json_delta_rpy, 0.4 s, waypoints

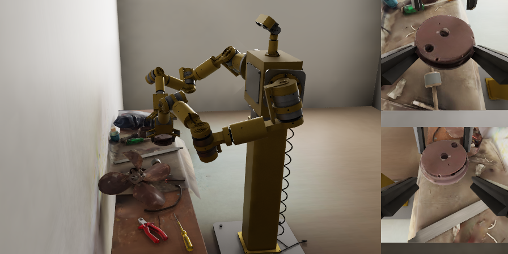R 460 -155 151, 0 71 -71, 100 -1 -1, 90. L 460 -76 139, 0 -70 -71, -100 1 -1, 90. Camera 522 1772 886, -10 -93 -34, -99 11 0

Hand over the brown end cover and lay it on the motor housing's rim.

{"right": {"position": {"x": 0.8, "y": 14.4, "z": -9.0}, "rotation": {"roll": 0.0, "pitch": -0.4, "yaw": 0.0}, "grip": 1.00}, "left": {"position": {"x": 0.0, "y": 0.1, "z": -0.1}, "grip": 0.53}}
